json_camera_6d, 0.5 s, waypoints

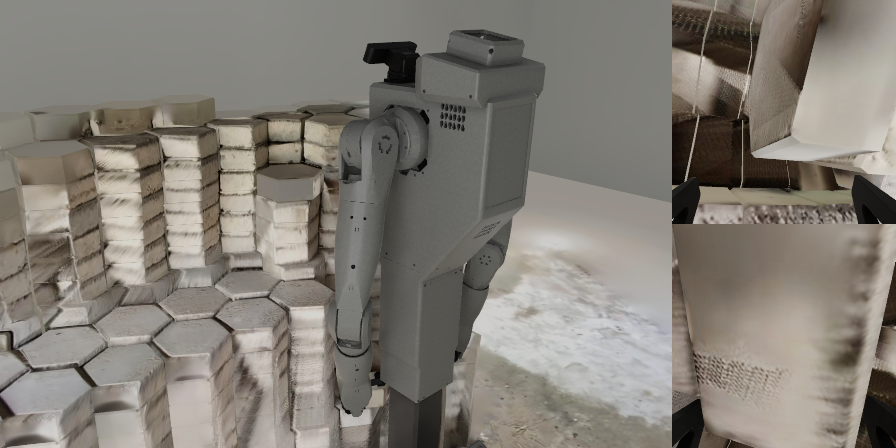R 207 499 2155, -93 23 30, -31 -91 -27, 89. L 59 513 1989, 2 -10 99, 28 96 9, 88. Camera 1836, 0 -94 -34
{"right": {"position": [0.207, 0.499, 2.155], "rotation": [-0.214, 0.342, -0.915, -0.314, -0.911, -0.268], "gripper": 0.089}, "left": {"position": [0.059, 0.513, 1.989], "rotation": [0.959, -0.278, -0.050, 0.281, 0.956, 0.087], "gripper": 0.088}}

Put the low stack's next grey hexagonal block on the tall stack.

{"right": {"position": [0.202, 0.500, 2.156], "rotation": [-0.216, 0.341, -0.915, -0.318, -0.911, -0.265], "gripper": 0.039}, "left": {"position": [0.057, 0.510, 1.990], "rotation": [0.958, -0.284, -0.048, 0.287, 0.954, 0.087], "gripper": 0.090}}
